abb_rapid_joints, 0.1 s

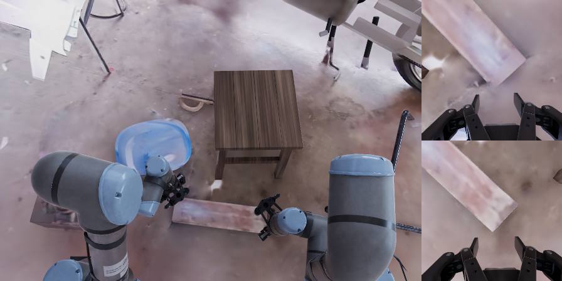R joints -11 -114 -162 10 86 42, 196 -208 120, 8 6 -99, 60 -80 0, 68. L joints -105 -121 -138 -13 86 123, 337 177 90, -4 -6 -100, -66 75 -2, 65. Camera 0 3 1381, 41 1 -91, 1 -100 -1
T_ROB_R: MoveAbsJ [-10.6,-114.0,-162.4,10.4,86.0,41.9], vmax, fine, tool0;
T_ROB_R: g_MoveTo 68.2;
T_ROB_L: MoveAbsJ [-105.1,-121.2,-137.5,-12.7,86.0,123.2], vmax, fine, tool0;
T_ROB_L: g_MoveTo 65.0;

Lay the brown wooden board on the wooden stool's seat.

T_ROB_R: MoveAbsJ [-10.2,-135.0,-160.8,29.3,87.0,41.0], vmax, fine, tool0;
T_ROB_R: g_MoveTo 68.1;
T_ROB_L: MoveAbsJ [-105.8,-125.4,-136.4,-11.1,86.0,125.7], vmax, fine, tool0;
T_ROB_L: g_MoveTo 65.1;
